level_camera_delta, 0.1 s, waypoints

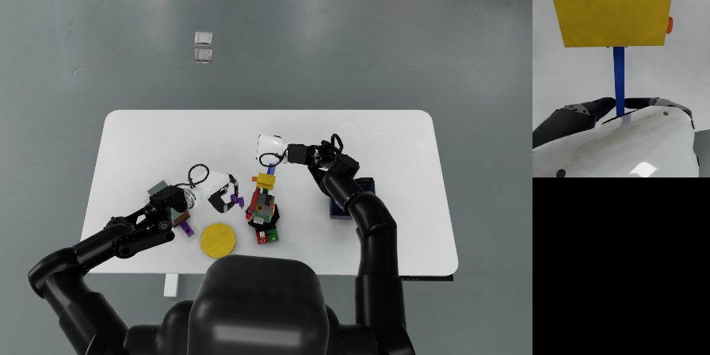R 1 1091 535, 4 98 20, -97 -1 26, 7, tips -20 121 198, -21 156 219, -32 110 174, -53 115 167, -72 125 156. L -102 1007 369, 68 70 -22, 30 1 96, 12, tips 30 118 189, 33 168 199, 39 126 149, 60 131 142, 82 135 135. Camera 1221, -2 92 40, 100 2 0

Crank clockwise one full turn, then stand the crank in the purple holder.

R500500500500502500493t500499501i500501500m500500500r500500500 L491501498500497500488t500500500i500500500
